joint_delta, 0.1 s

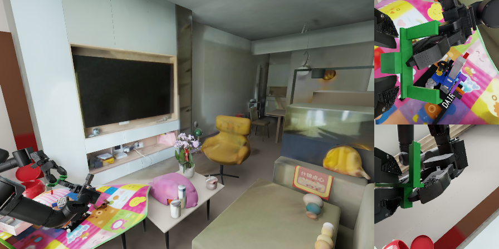R joints -42 -23 52 -72 -72 23 68, 416 93 299, -19 94 28, 72 33 -61, 7. L joints -42 59 -37 -125 -8 8 -75, 432 118 301, 22 -51 -83, -66 55 -51, 44. Camera -243 -1218 1021, 89 39 -24, 41 -91 0

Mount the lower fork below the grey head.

R500500500500500500500493 L498511511495514499495501
